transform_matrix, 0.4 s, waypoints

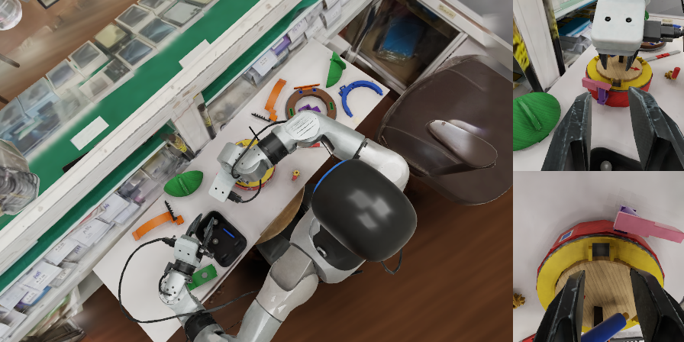R 260 63 92, 1 0 -100, 96 28 1, 31. L 215 203 157, 45 -88 -18, -89 -46 0, 24. Camera 82 155 919, 18 -16 -97, -67 -74 0
right matrix: -0.284 0.959 0.007 0.260 0.959 0.284 -0.004 0.063 -0.006 0.005 -1.000 0.092; gripper: 0.031
left matrix: 0.084 -0.889 0.450 0.215 -0.156 -0.458 -0.875 0.203 0.984 0.003 -0.178 0.157; gripper: 0.024

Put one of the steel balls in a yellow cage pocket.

right matrix: -0.289 0.957 -0.006 0.259 0.957 0.289 -0.002 0.064 0.000 -0.006 -1.000 0.094
left matrix: 0.083 -0.889 0.450 0.215 -0.156 -0.458 -0.875 0.202 0.984 0.003 -0.177 0.157; gripper: 0.023
